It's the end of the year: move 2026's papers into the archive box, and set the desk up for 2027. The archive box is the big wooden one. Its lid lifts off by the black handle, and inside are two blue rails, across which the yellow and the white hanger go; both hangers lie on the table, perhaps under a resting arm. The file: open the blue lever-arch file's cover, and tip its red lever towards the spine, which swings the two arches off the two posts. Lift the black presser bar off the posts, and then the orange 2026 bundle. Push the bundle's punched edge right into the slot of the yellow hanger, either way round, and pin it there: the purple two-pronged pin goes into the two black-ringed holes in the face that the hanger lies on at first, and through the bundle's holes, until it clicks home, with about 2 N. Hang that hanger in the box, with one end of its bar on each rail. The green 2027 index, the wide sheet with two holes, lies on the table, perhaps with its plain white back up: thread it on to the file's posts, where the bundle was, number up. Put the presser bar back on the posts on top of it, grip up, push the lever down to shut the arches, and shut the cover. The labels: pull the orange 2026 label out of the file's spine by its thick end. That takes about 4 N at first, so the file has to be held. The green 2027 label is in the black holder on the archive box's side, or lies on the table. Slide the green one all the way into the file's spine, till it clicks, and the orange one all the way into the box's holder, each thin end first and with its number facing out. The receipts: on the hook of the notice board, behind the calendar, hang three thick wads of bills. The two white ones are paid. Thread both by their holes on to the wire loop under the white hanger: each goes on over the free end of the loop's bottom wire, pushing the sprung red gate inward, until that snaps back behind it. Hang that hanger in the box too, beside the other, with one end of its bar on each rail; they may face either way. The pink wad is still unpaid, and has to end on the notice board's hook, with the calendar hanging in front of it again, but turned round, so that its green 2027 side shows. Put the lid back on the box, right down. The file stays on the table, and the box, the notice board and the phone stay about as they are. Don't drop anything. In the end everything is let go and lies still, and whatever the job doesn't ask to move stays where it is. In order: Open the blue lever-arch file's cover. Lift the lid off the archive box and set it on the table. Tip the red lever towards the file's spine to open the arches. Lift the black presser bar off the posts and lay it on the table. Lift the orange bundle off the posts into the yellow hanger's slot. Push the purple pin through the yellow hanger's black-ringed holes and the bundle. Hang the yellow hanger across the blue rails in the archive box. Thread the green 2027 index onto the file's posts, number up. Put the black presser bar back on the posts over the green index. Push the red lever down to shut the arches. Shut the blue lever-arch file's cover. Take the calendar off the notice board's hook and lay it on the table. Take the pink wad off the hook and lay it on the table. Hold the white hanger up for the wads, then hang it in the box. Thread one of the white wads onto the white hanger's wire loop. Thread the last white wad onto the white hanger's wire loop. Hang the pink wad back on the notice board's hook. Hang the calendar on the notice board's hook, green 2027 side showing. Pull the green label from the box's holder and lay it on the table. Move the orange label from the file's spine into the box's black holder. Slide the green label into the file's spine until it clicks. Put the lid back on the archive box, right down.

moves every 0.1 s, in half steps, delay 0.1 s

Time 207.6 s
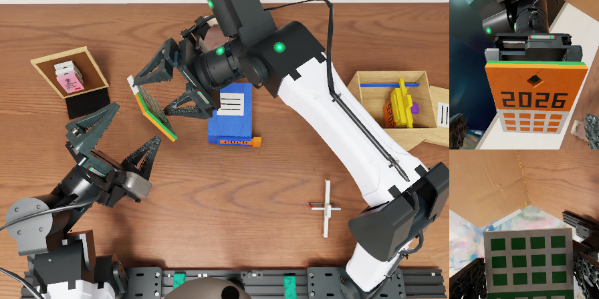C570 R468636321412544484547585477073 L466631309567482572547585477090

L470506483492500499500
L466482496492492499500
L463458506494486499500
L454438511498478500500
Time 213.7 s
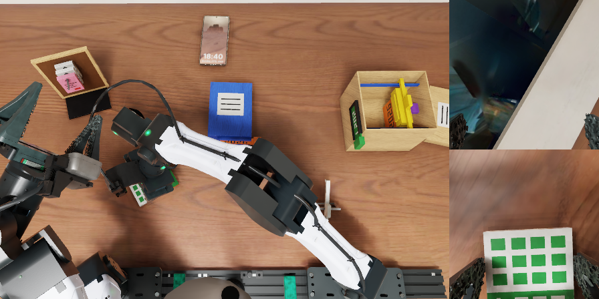C570 R448719306465591479449500586073 L448612309547483587550586490090

hold
R500498502500500500521
R500498502500500500521
R498498502500500500518
hold
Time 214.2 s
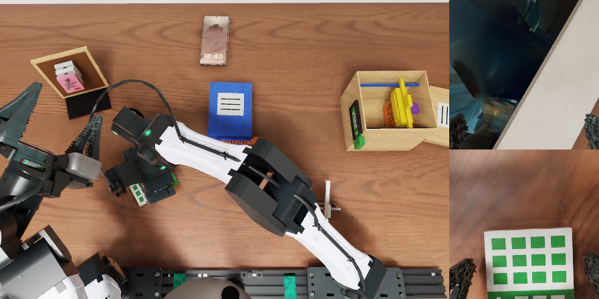C570 R448719306465591479449500586093 L448612309547483587550586490090

hold
R498496502
R498494502
R498494502
R498494502
R498496502
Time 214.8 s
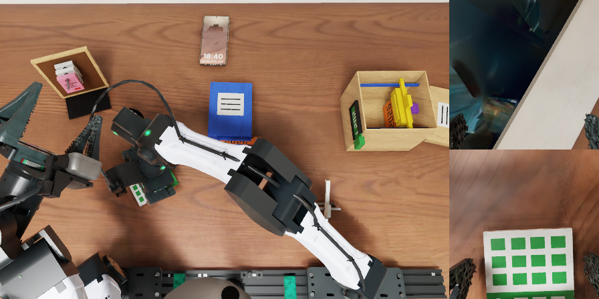C570 R448720306465591479449500586093 L448612309547483587550586490090

R500498500
hold
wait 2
R506472511502502502500
R510446524501504506500
